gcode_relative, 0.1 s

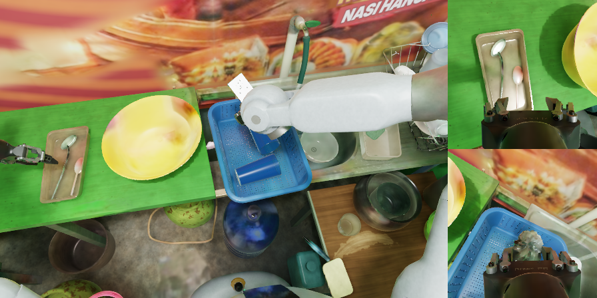R 574 -81 284, 55 -7 -83, 40 -85 33, 50. L 495 498 278, 12 -29 -95, -21 -94 26, 69. Camera 103 66 1034, 43 -7 -90, -15 -99 0

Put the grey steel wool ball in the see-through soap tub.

T1 G91 G1 X-1.7 Y-51.1 Z1.2 A-0.3 B0.6 C-4.3 S43.5
T2 G91 G1 X0.0 Y0.0 Z0.0 A0.0 B0.0 C0.0 S69.8
